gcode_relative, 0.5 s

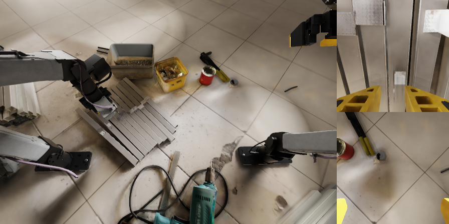R 272 -438 311, 49 1 -87, 2 -100 -1, 94. L 211 263 54, -1 0 -100, -72 69 1, 22. Camera -82 -4 559, 47 -2 -88, -3 -100 1

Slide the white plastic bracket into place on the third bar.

T2 G91 G1 X2.0 Y-1.0 Z7.6 A-0.8 B-1.5 C0.0 S0.0
